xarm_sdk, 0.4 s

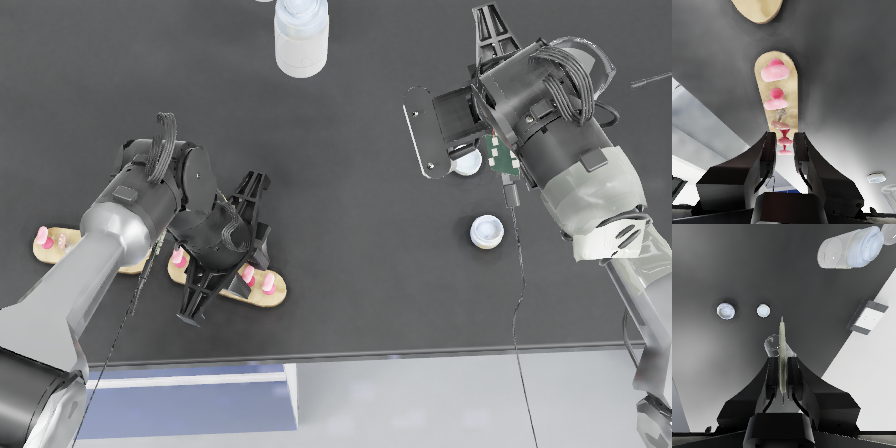R 443 -164 193, 44 -12 -89, 87 29 40, 7. L 336 87 32, -12 -25 -96, 90 -44 1, 18. Camera 11 13 1044, 35 -2 -94, -5 -100 0
right.set_servo_cartesian([443.1, -164.3, 192.8, 156.0, 13.6, 102.4])
right.set_gripper_position(58)
left.set_servo_cartesian([336.4, 87.3, 31.7, 179.6, 15.8, 63.6])
left.set_gripper_position(154)

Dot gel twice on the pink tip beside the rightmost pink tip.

right.set_servo_cartesian([498.9, -231.3, 207.9, 161.8, 33.6, 117.4])
right.set_gripper_position(0)
left.set_servo_cartesian([336.4, 87.4, 31.8, 179.7, 15.8, 63.6])
left.set_gripper_position(28)
